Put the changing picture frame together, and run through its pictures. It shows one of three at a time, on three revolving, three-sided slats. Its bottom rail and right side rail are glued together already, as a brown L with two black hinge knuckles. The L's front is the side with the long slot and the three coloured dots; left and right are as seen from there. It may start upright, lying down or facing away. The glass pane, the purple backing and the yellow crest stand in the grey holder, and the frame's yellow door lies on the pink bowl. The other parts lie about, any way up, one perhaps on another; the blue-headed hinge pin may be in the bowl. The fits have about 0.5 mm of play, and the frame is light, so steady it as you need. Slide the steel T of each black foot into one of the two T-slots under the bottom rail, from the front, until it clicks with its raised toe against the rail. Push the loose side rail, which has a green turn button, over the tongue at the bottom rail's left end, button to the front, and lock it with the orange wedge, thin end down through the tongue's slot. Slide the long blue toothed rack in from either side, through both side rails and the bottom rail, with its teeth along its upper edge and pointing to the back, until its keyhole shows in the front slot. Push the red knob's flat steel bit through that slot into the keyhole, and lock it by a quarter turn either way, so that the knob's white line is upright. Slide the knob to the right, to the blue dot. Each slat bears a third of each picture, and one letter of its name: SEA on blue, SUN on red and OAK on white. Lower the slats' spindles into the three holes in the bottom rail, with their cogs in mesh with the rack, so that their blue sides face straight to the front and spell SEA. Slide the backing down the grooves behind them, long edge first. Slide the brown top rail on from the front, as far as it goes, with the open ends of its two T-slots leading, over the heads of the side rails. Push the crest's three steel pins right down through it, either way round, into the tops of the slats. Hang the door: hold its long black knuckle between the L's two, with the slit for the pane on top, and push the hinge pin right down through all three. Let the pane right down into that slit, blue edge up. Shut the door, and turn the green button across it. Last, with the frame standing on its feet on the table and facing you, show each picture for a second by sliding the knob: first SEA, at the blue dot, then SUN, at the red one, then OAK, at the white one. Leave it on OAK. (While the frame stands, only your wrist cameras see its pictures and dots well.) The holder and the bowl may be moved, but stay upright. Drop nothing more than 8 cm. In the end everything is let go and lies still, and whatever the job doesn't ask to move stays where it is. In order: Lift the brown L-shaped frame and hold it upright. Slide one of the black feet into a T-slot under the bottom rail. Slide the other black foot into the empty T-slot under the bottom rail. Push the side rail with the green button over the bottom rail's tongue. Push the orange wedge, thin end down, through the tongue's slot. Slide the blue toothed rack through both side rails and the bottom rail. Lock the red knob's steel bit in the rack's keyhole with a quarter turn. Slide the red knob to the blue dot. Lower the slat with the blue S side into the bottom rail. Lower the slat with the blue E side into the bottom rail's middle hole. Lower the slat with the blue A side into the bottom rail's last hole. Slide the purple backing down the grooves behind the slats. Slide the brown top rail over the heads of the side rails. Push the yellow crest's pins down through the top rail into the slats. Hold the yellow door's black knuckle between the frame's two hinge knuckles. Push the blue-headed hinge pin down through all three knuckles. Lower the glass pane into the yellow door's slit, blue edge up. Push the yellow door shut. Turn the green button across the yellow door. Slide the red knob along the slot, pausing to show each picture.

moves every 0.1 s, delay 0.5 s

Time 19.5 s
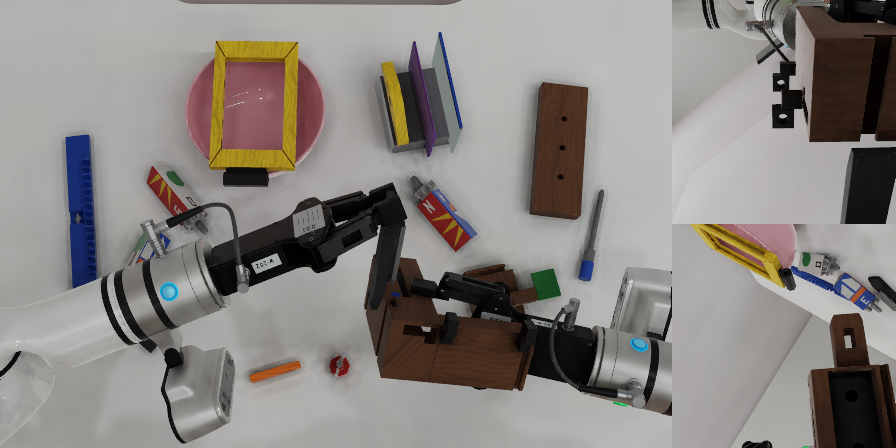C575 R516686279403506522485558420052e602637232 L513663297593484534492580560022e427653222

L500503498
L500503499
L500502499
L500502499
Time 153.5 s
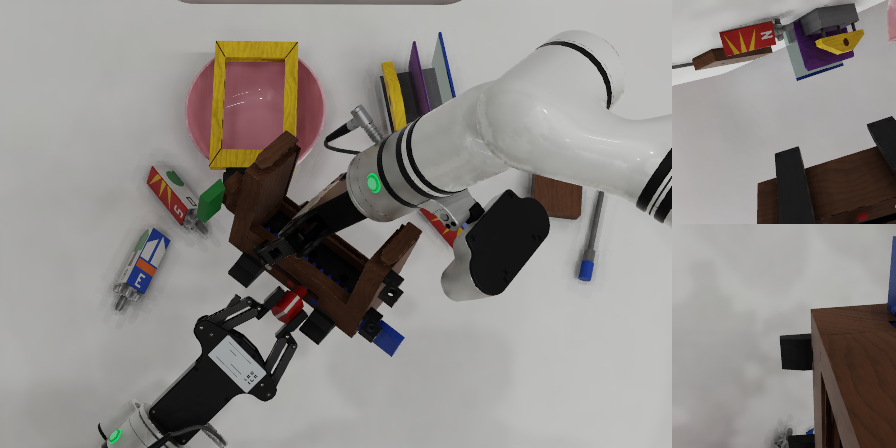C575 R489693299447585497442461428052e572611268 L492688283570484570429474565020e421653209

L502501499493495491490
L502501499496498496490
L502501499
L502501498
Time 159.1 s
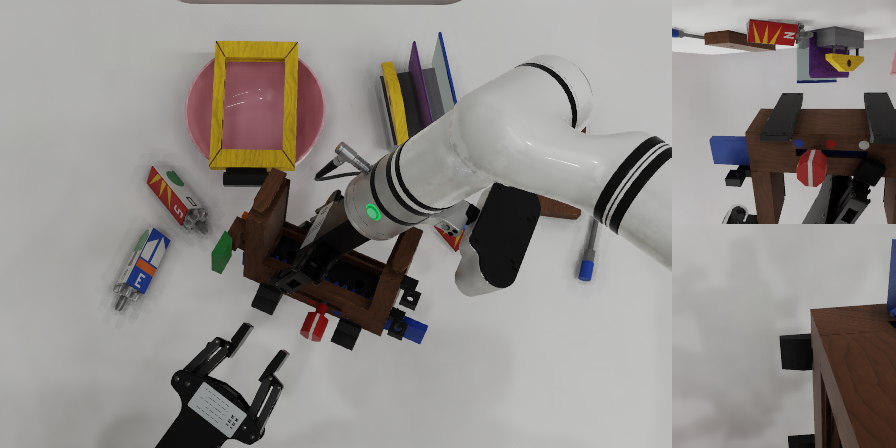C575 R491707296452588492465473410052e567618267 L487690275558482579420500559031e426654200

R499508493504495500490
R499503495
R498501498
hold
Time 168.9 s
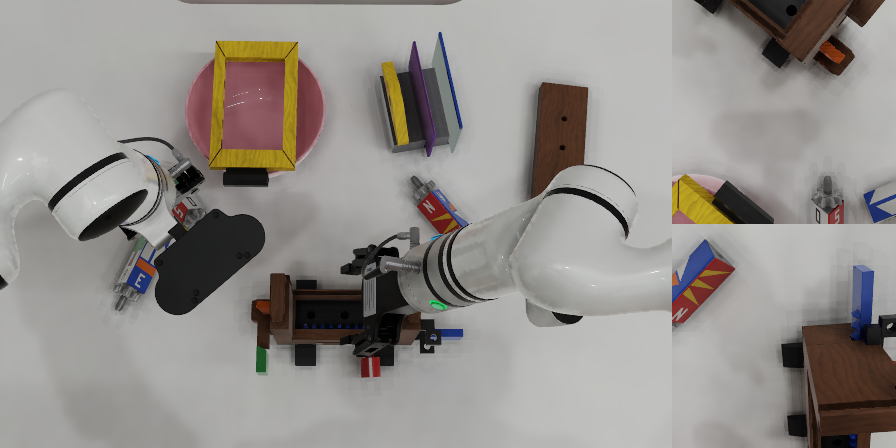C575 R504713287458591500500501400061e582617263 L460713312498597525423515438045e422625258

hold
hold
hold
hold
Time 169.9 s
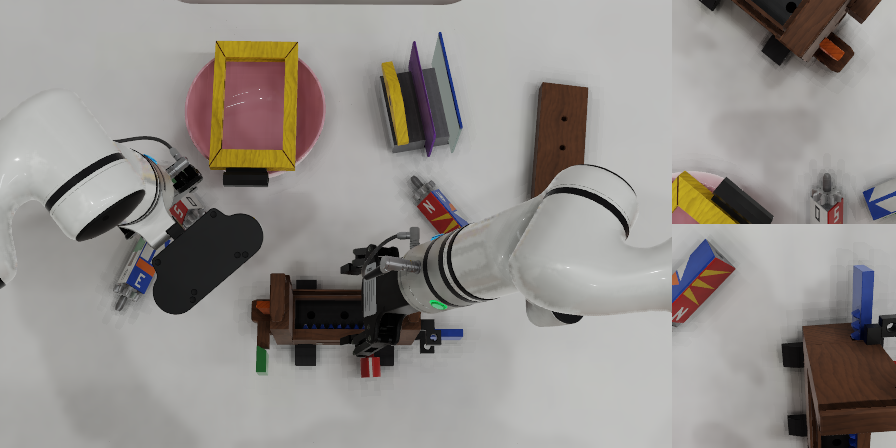C575 R504713287458591500500501400061e582617263 L460713313498597526424515437045e423625258

L503516499499501500500
L503515501
L503513501
L504510501
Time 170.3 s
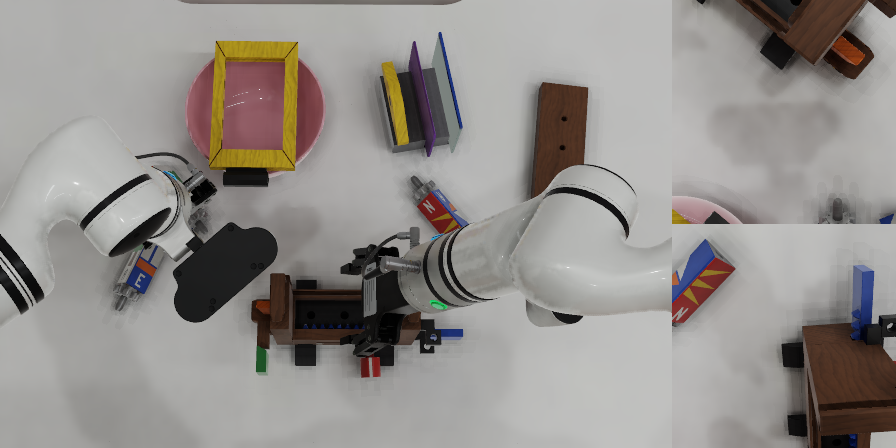C575 R504713287458591500500501400061e582617263 L462724313498597526424515437045e427630257

L503508501
L503505500
L503505500
L502506501
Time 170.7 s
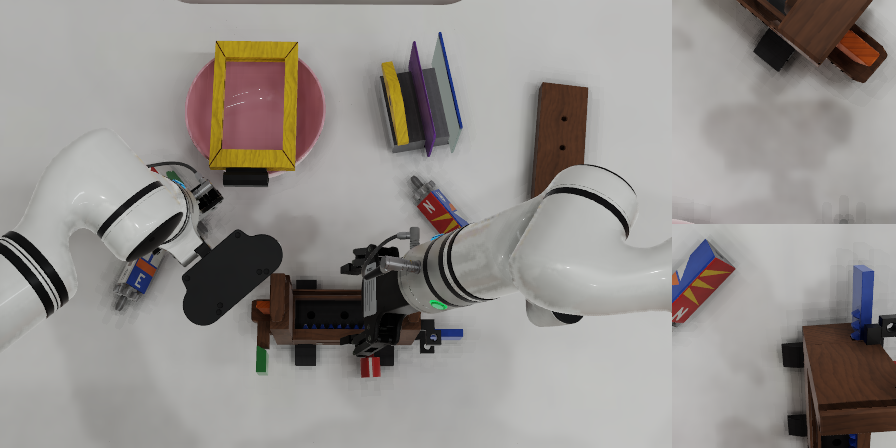C575 R504713287458591500500501400061e582617263 L463731313498597525423515437045e431632256

L502507501
L502506501
L503503501
L503501500
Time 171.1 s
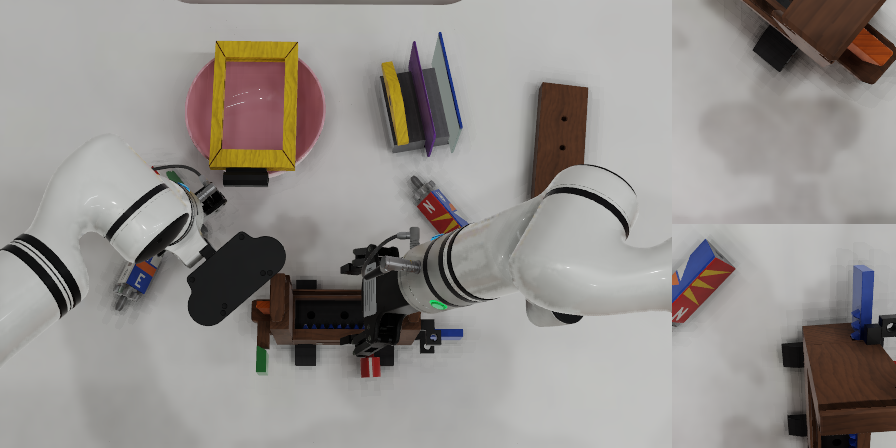C575 R504713287458591500500501400061e582617263 L463734313498597525423515437045e433633256

L503500500500501500460
L503500500500501500460
L503500500500501500467
L503499500501501500470
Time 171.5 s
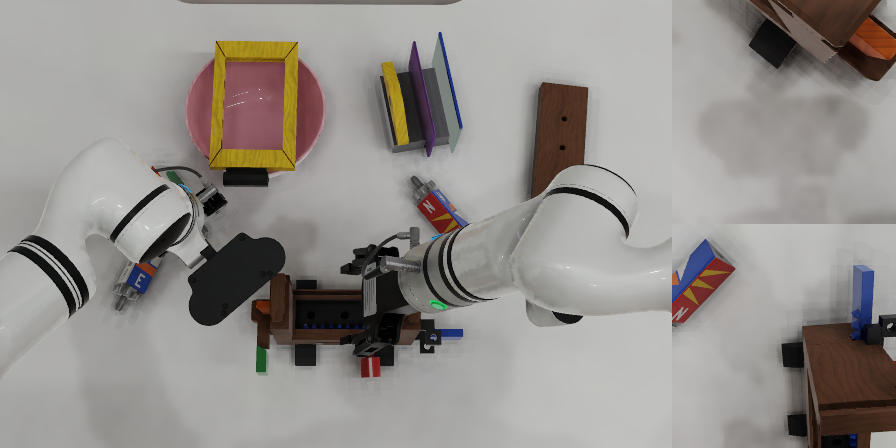C575 R504713287458591500500501400061e582617263 L463737314498597525423514437045e435634256

L502499500500500500470
L500500499500500500470
hold
hold
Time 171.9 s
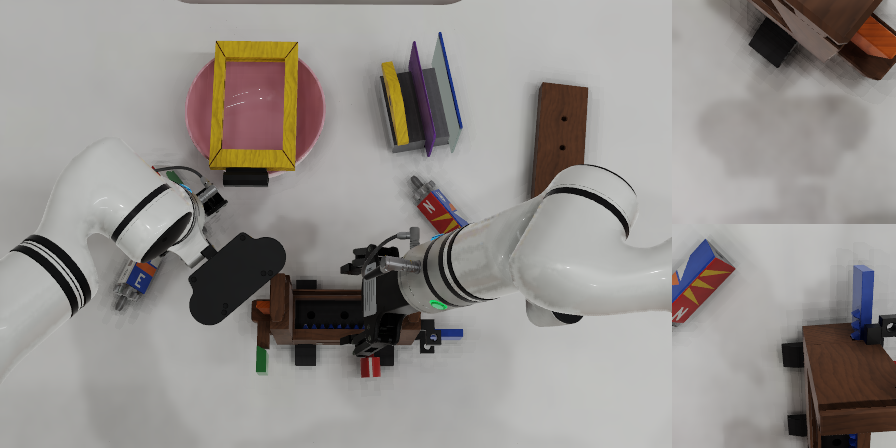C575 R504713287458591500500501400061e582617263 L463737314498597525423514438030e435634256

hold
hold
L499493500
L500487500
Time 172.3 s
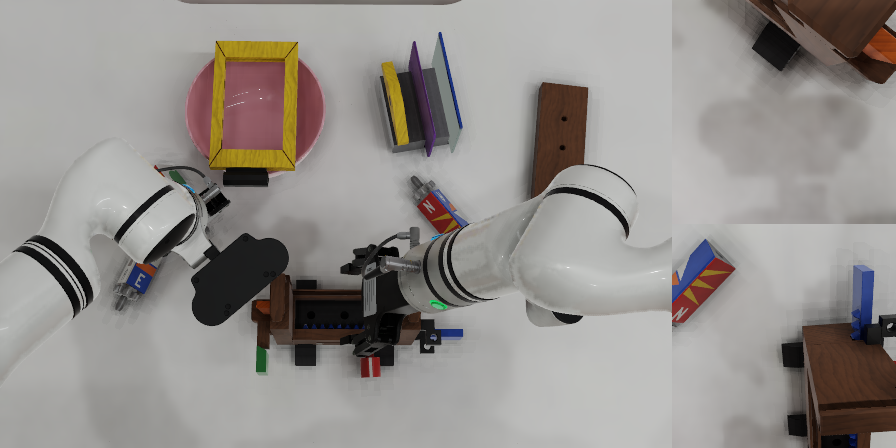C575 R504713287458591500500501400061e582617263 L464737314498597525423515438030e435634256

L500485501
L500485500
L500491500
L501497500
hold
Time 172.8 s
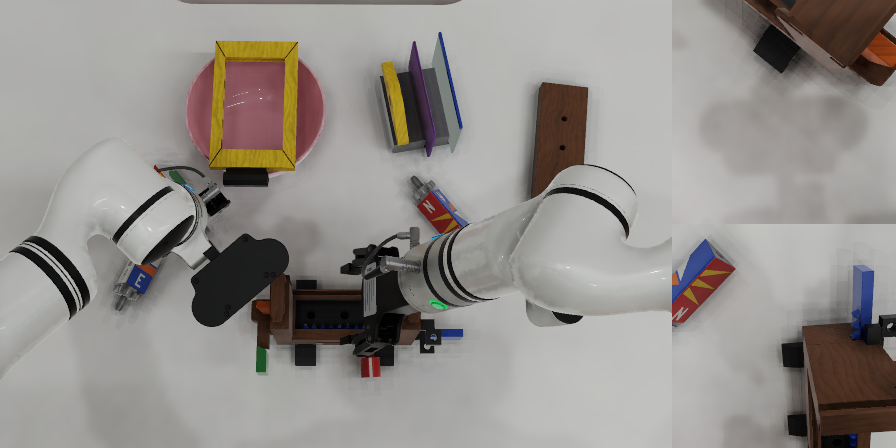C575 R504713287458591500500501400061e582617263 L464735314498597525423515438030e434633256

hold
R504490500
R509480500
R515467500
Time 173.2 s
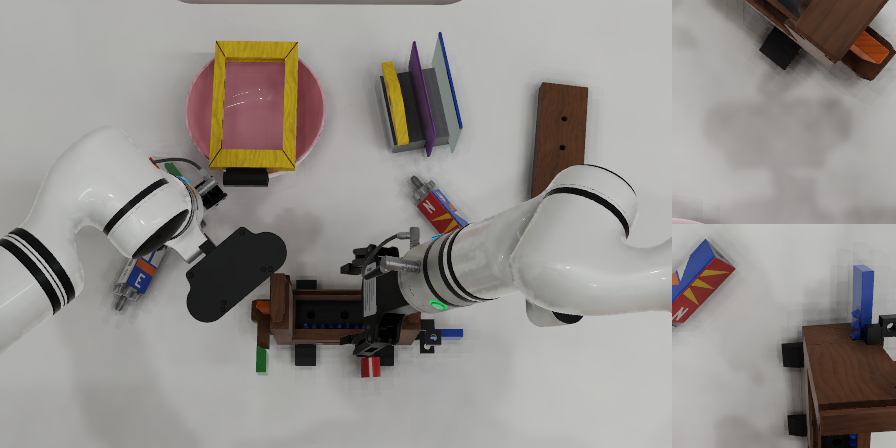C575 R504713287458591500500501400061e583617263 L463730314498597526423515438030e432632257

R518458500
R516465501
R511475500
R505488499
R501495500
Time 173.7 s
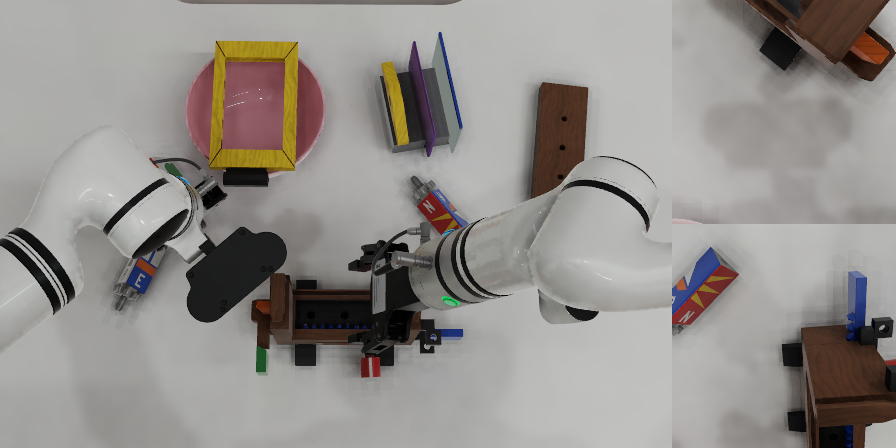C575 R507707286458591500500500400061e586613263 L463730314498597526423515438030e432632257

hold
hold
hold
R497495499503495502480 L496496502505503500490
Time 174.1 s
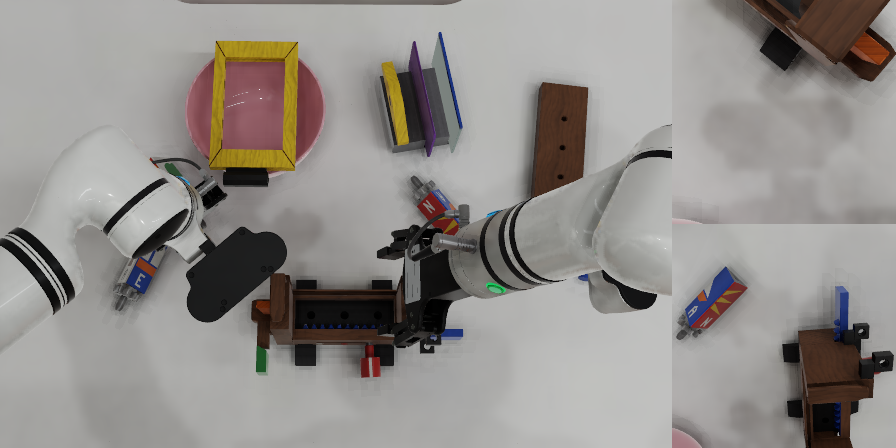C575 R512695287458591501500501400061e592605262 L463730314498597526423515438030e432632257

R495489498507491504480 L492492505511505500490
R491481497512485508487 L483486508520509501490
R488475496515479510500 L481481509526513501490
R486473496516477511500 L479479506528516501490
R485472495517477511500 L480478505528516501490
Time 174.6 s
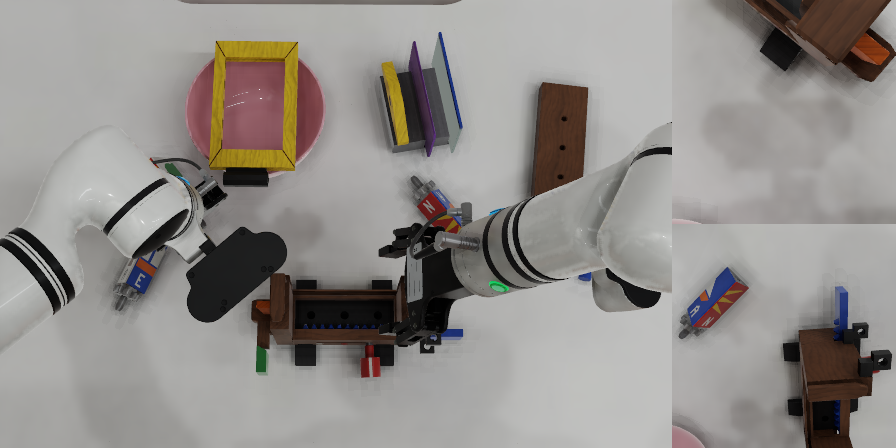C575 R512694286458591501502501400058e593605262 L464730314498596527423516439030e430632255

R485476494517476510500 L482479501526518503472
R484479494516475509500 L485479497524520506472
R482484494514475507500 L489481490519523510472
R481487493514475506500 L492482486515525514490
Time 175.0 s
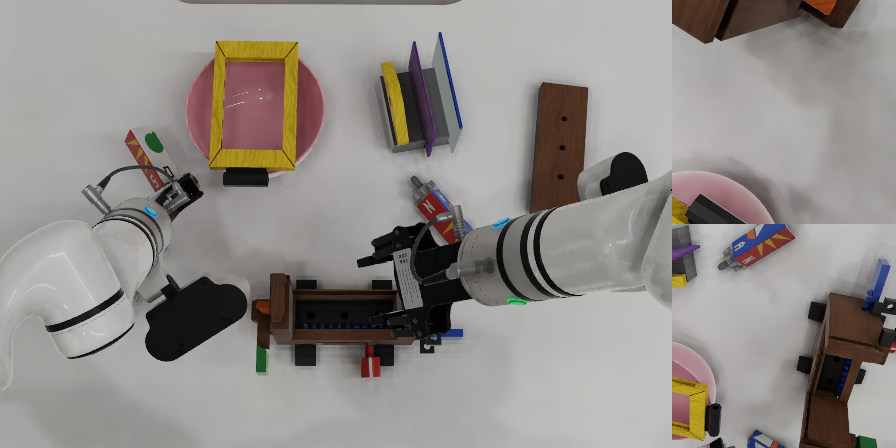C575 R508686285447585504526521406042e598604258 L458723319503583555415532457029e415635244

R480491492514473504500 L496481485511526517490e480484479
R480494492514473503500 L500482483509526518490
R479495493514473502500 L503481482509526518490
R480496492514473502500 L503482481509526518490
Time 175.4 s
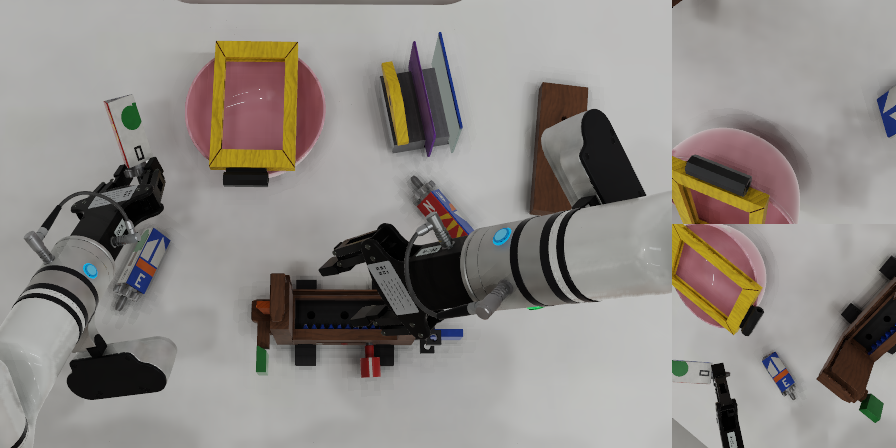C575 R501676283435576502553548430042e602607255 L452713321519558579407535496028e403639223

R480495492513474502500 L505482478508527516490
R481496492512475502500 L506483474507529514490e494492479
R485497495509482501500 L510487466505531509490
R490498497506488501500 L512490461503531504490
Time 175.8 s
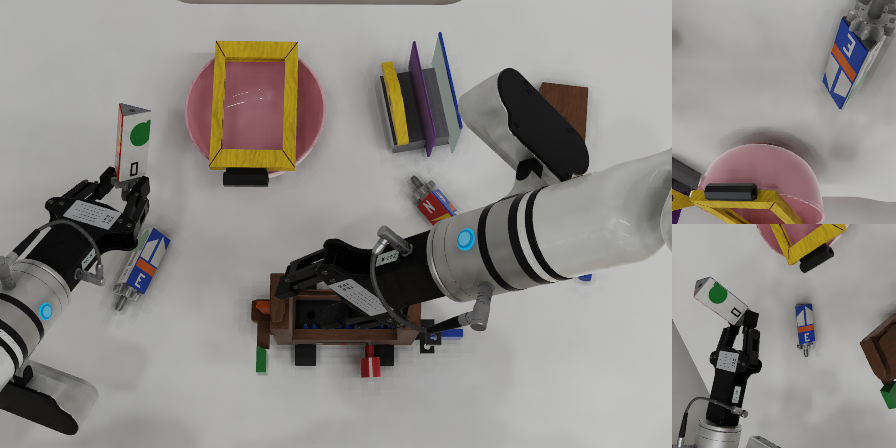C575 R494673280432573491571562469042e596610258 L452705315536551578407510536028e395634213

R495499498503494500500 L518492456500531498490
R498500499 L520494454498532495490
L521496455497531494490
L520496458497529494490
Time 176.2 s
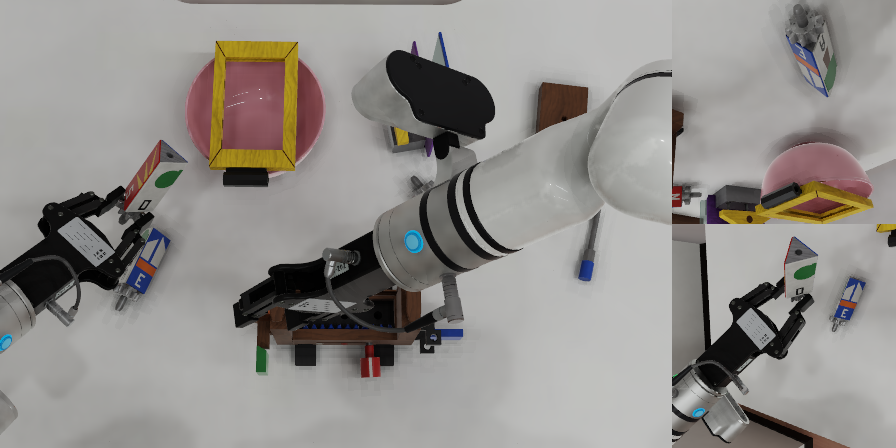C575 R486671277435574481574567509042e587611263 L455698305555552565430486570028e391629208

L515497468497521496490
L510498477497515497490
L505500488499507499490
L502500497
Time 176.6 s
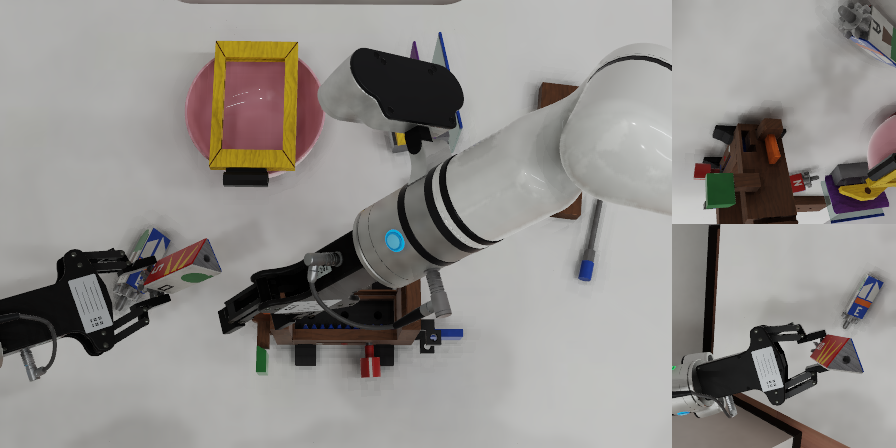C575 R485671276437575479573566517042e583611265 L463695286580550534469485594028e392630209

hold
L499501499
L499501499
L499501499
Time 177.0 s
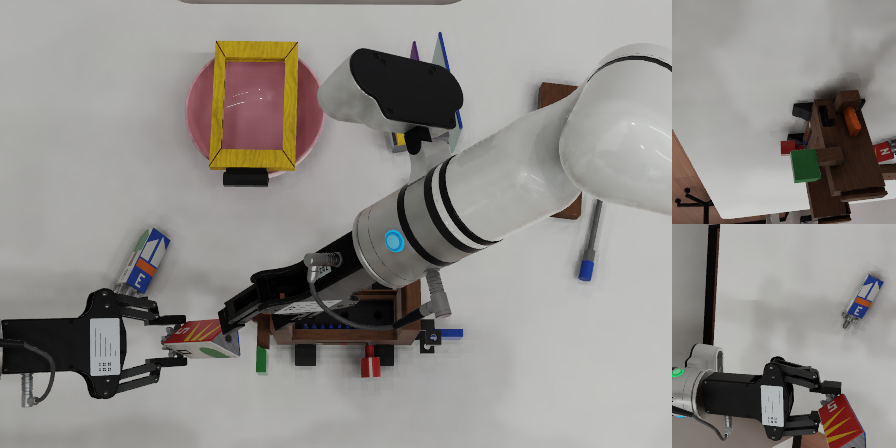C575 R485671276437575479573566517042e583611265 L468693275588546510495489599028e394630219

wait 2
R494508497501499501500
R490514494503499502500
R492511494
R493508495
R492508497
R492509497501500500500
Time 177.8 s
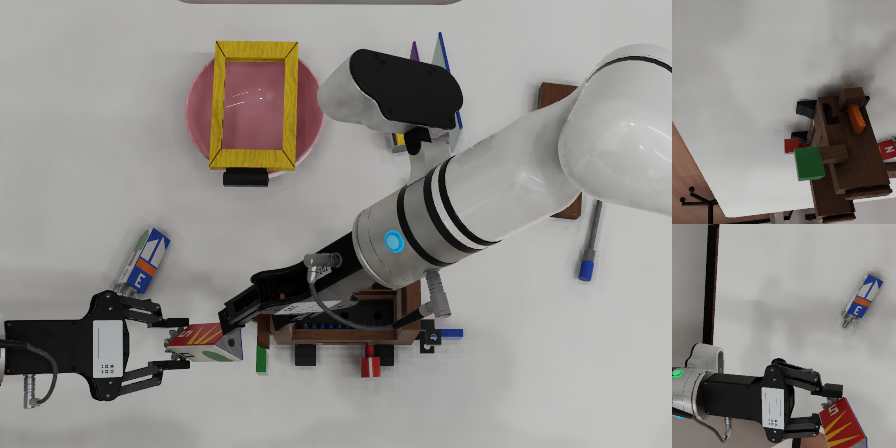C575 R484671276437575479573566517042e583611265 L469693275588546509495490599028e394630219

R494507498
R495506497
R495505498
R495505498
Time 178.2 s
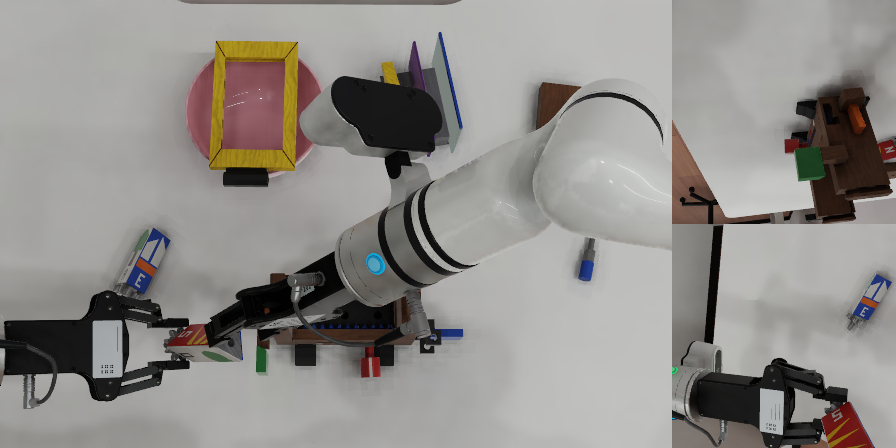C575 R481676274436574481572567520042e582614264 L469693274588546509495490599028e394630219

R495505499
R495504499
R497502500
hold
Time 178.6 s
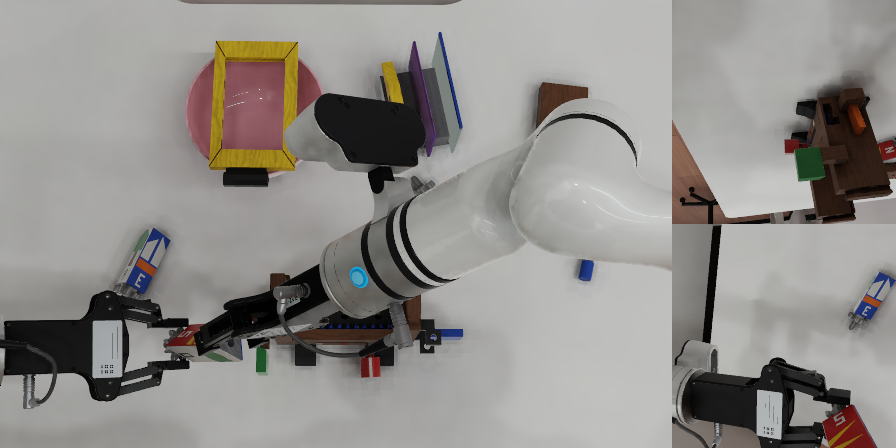C575 R479679273436575481572567520042e580616264 L469693274588546509495490599028e394630219

R500499501500500501460
R500499500500500501460
R500499500500500501472
R500499501500500500474
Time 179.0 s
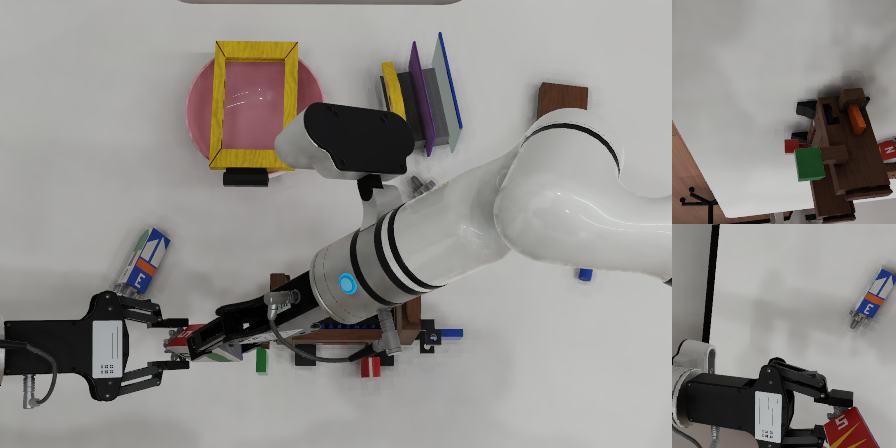C575 R477681273436574481572567520042e579617264 L469693274588546509495490599028e394630219

R500499501500500500474
R500499501500500500473
hold
hold
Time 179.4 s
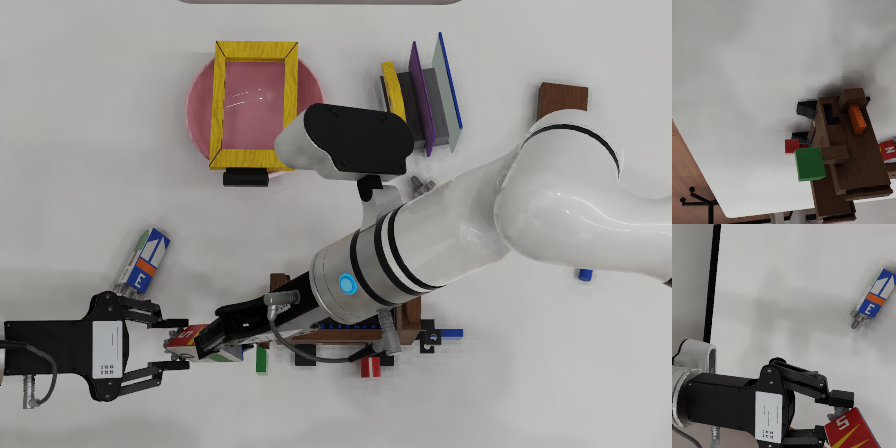C575 R477681273436574481571567520028e579618264 L469693274588546509496490599028e394630219

hold
hold
L500501500500500500514
L500501500500500500512
L500501500500500500510
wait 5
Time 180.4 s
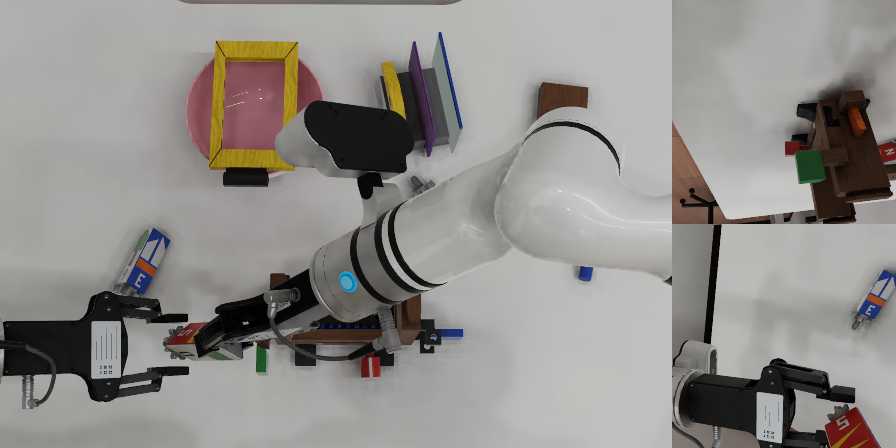C575 R477681273436574481571567520028e579617264 L468694274588547509495490599038e394630219

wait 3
L490494499
L480489498
R502501499498505498490 L474488499
R505502499496510496490 L476489498
R510503498494517493490 L486494499
R513504498492523491490 L494499500
R514503497491524490490
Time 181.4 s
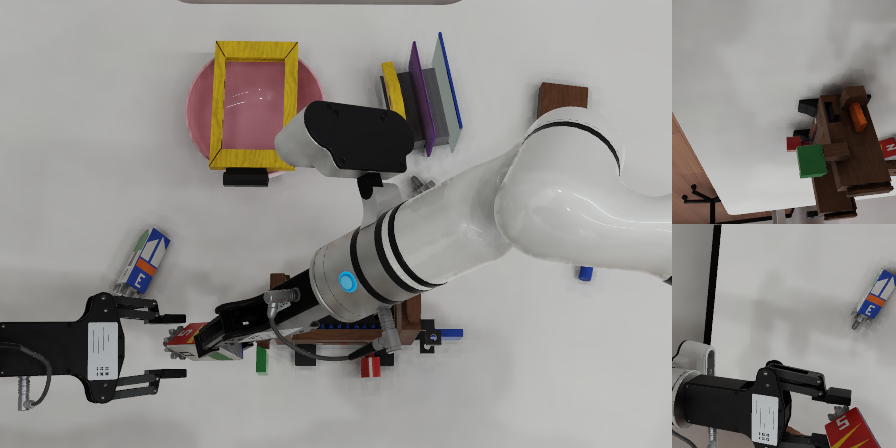C575 R477681273436574481571567520028e579617264 L467692274589546508496490599039e393630219

R515503497491525489490
R515503498491525489490
R515503497491524489490
R515504498490525488490
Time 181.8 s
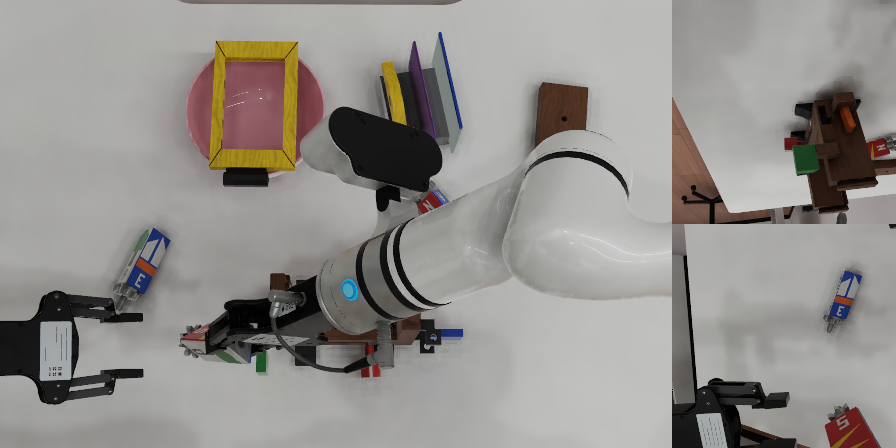C575 R480682273438578488579562498028e582614265 L460689273588546509496490599039e391627218

R515504498490526488490
R515504498490526489490
R515504496490525489490
R515504496490526488490
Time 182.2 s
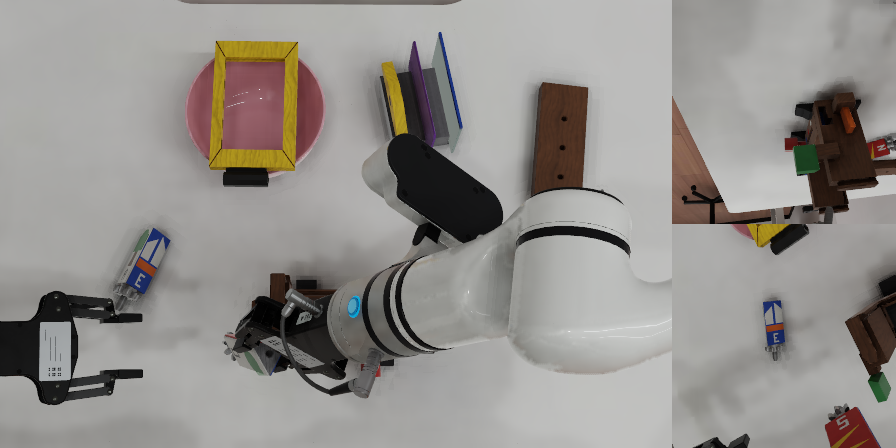C575 R486683272448586497578546457028e582607266 L460689273588546509496490599039e391626218

R514504497489526488490
R511510501490526491490
R507517506491529493490
R499530512493526497490
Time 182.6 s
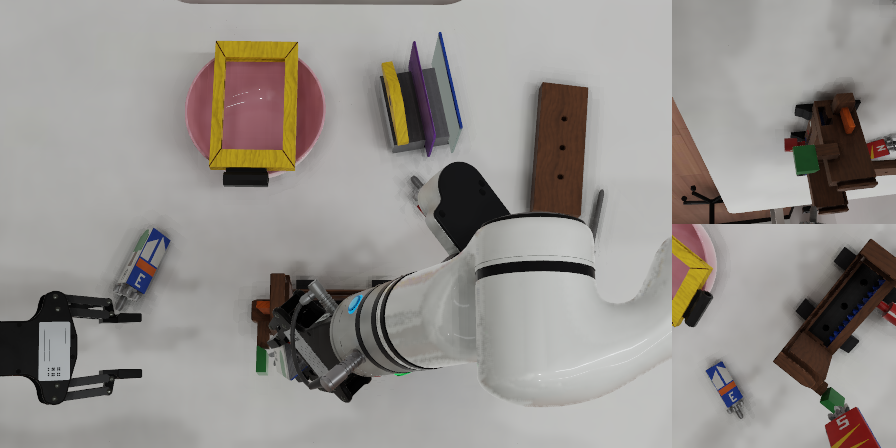C575 R492685271463593501559524423028e576603269 L459689273588546509496490599039e391626218

R491539519497522502490
R491534516499515503490
R493524510499508502490
R495511505500504502490
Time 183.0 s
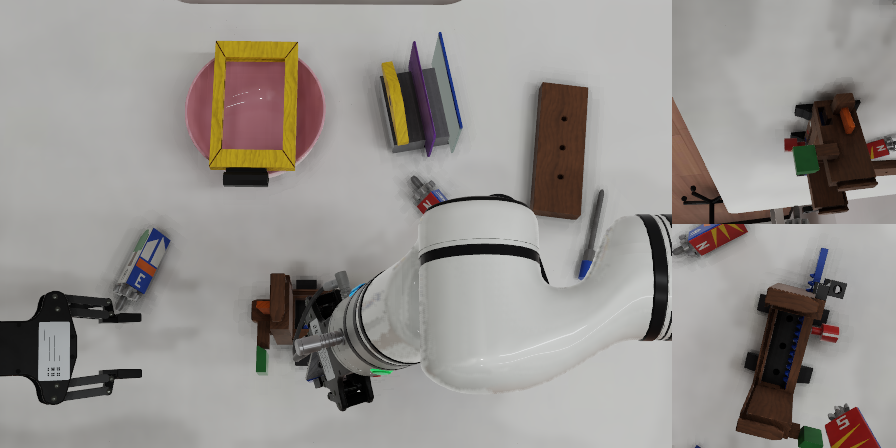C575 R497688271476597498525504403028e570602270 L459689273588546509495490599039e391626218

R499504501
hold
hold
hold
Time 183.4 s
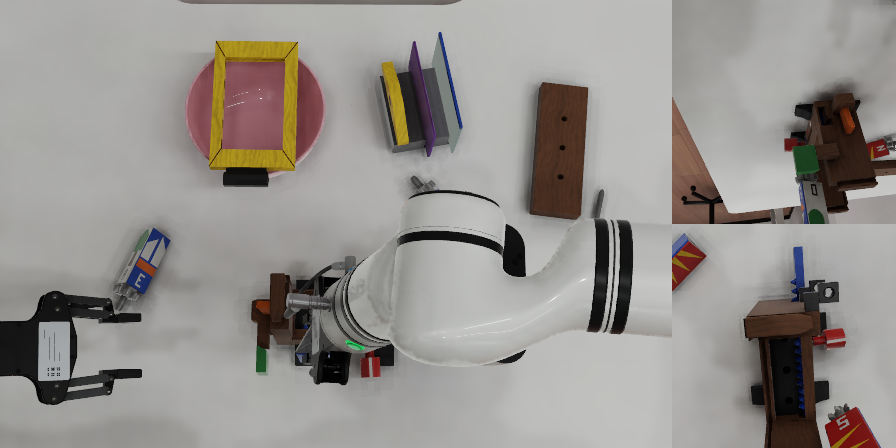C575 R495700277475597500499500400028e567609269 L459689273588546509495490599039e391626218

R500503510498500500490
R500504518497498500490
R499504523
R498504518
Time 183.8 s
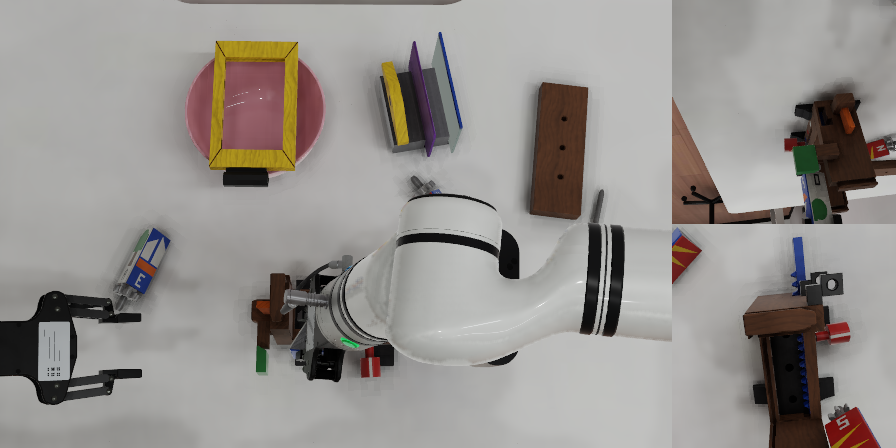C575 R494702277474596501497500400028e567611269 L459689273588546509495490599039e391626218

R498503513
R498502510
R498501507
R498504503
R497506501
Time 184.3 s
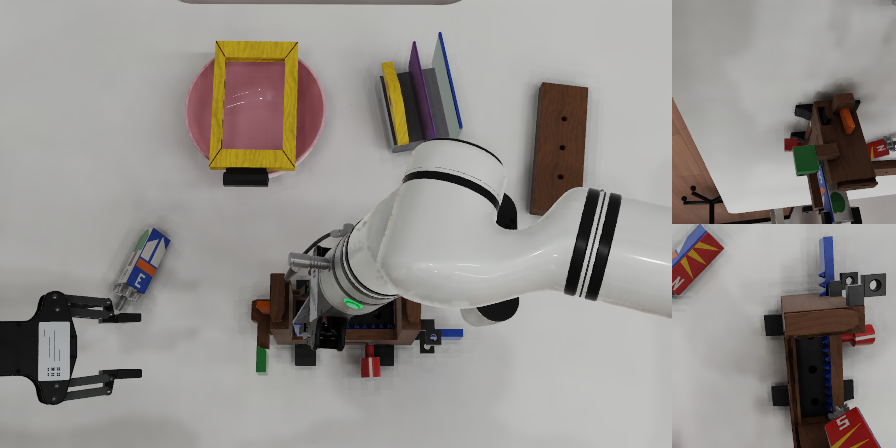C575 R495704284474597498499498400028e565611269 L459689273588546509495490599039e391626218

R498507500
R500508500
R500508500
R500505500
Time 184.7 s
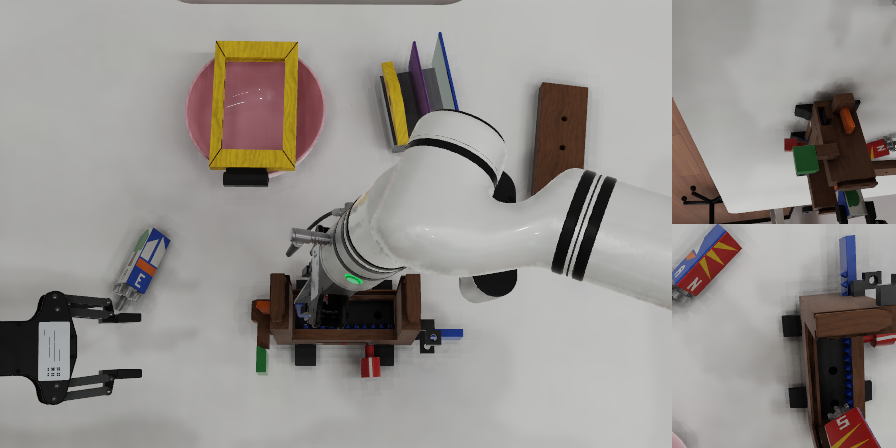C575 R495705288474597498498498400028e564612269 L459689273588546509495490599039e391626218

R500502500
hold
hold
hold
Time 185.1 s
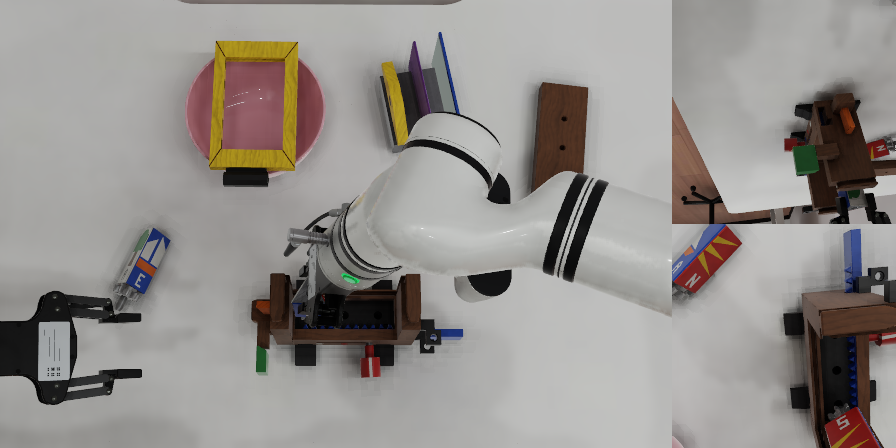C575 R494707289473596498498498400028e563613269 L459689273588546509495490599039e391626218

hold
R499501498
R498501498
R499500498
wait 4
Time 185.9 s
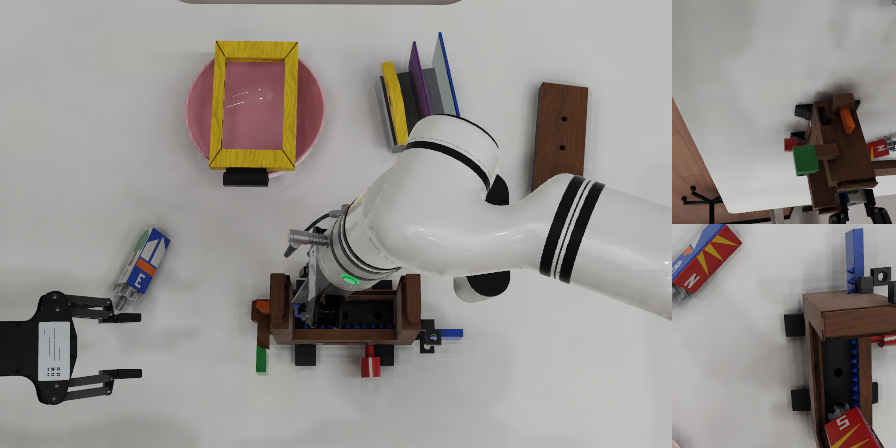C575 R494708289474596498498497400028e562614268 L459689273588546509495490599039e391626218

R501500502
R501501502500501501490
R501502502
R500503501
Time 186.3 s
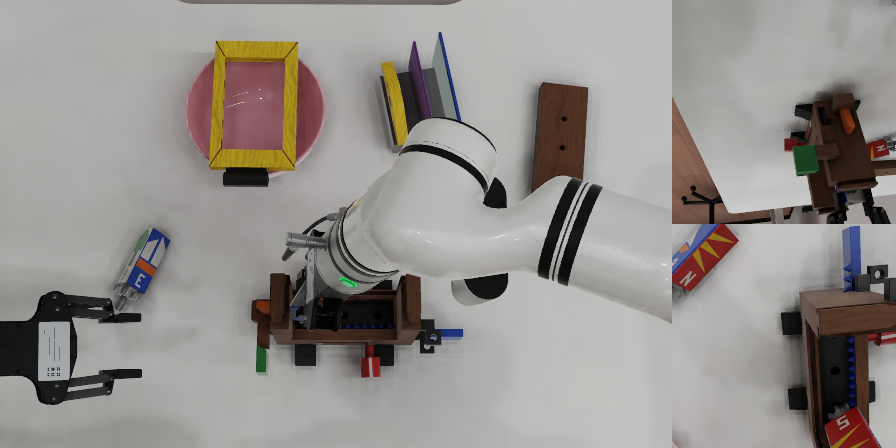C575 R494708288473596498499497400028e562614268 L459689273588546509495490599039e391626218

R500504500
R500505499
R500505499
R500506499
R501506499
R503505498
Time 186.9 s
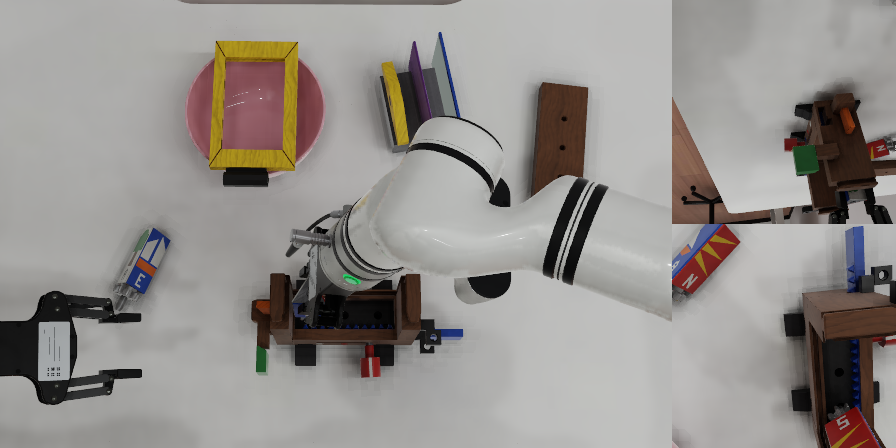C575 R494709289473596498498497400028e563615268 L459689273588546509495490599039e391626218

R504505498
R504505498
R504505498
R504505498
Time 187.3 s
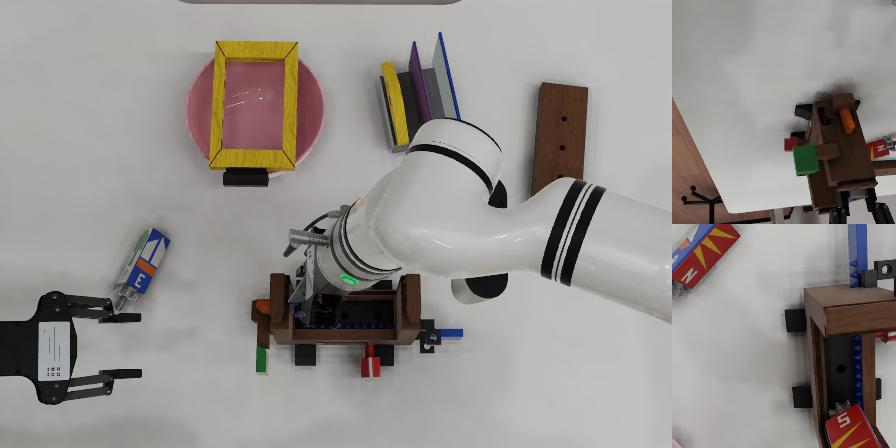C575 R493709289472596498498498400028e563615268 L459689273588546509495490599039e391626218

R504505498
R504505498
R504505498
R504505498
R504505498
R504505498
R504505498
R504501498
R504498498
R503495498
R501493500
R499496500
R499500500
hold
